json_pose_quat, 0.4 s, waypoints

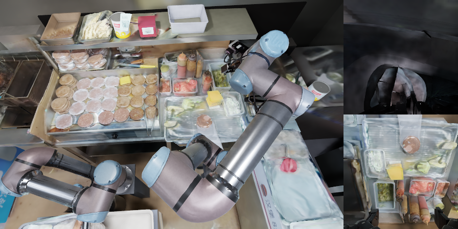R 376 -336 420, 48 1 -88, -2 100 -1, 88. L -88 555 -416, -20 -11 -97, -16 98 -8, 10. Camera -175 -19 1025, 49 -2 -87, -6 -100 -2
{"right": {"position": [0.376, -0.336, 0.420], "rotation": [0.249, -0.013, 0.968, 0.000], "gripper": 0.088}, "left": {"position": [-0.088, 0.555, -0.416], "rotation": [0.105, 0.076, -0.990, 0.047], "gripper": 0.010}}

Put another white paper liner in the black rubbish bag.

{"left": {"position": [-0.088, 0.555, -0.412], "rotation": [0.105, 0.076, -0.991, 0.045], "gripper": 0.030}}
